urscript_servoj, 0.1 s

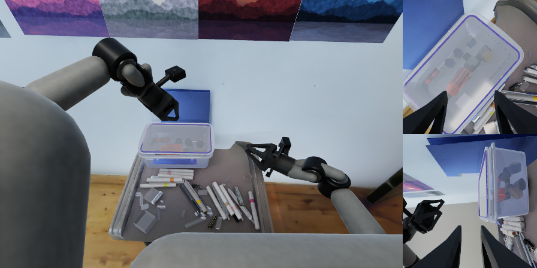R joints 15 31 2 -107 113 54 -4, 484 -99 139, 56 83 -4, -8 1 -100, 20. L joints -38 54 -32 -117 45 66 -23, 538 152 239, 33 -38 -87, -74 -67 1, 50. Torso joints 351. Base. Camera 63 60 629, 71 0 -71, 1 -100 1
servoj([0.2597, 0.5437, 0.0352, -1.8617, 1.9705, 0.9376, -0.0695]) # right
rq_move(199) # right
servoj([-0.6698, 0.9396, -0.5516, -2.0477, 0.7842, 1.1509, -0.3987]) # left
rq_move(112) # left
set_torso([0.351])
set_base([0.000, 0.000, 0.0000])

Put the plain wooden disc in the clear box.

halt
